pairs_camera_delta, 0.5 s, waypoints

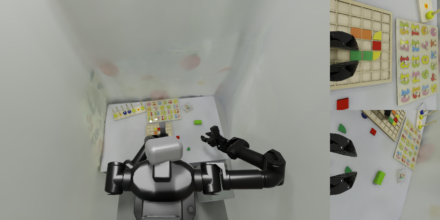R 306 197 1385, -32 -14 94, 87 -44 23, 36. L -18 211 1507, -3 -2 100, 100 -7 3, 24. Camera 1444, -1 -49 -87

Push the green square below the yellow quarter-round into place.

R: position x=+0 y=+0 z=+0 rotation rx=+0.0 ry=+0.0 rz=+0.1 grip=+1 | L: position x=-1 y=+3 z=+3 rotation rx=-0.4 ry=+0.0 rz=-0.1 grip=+14
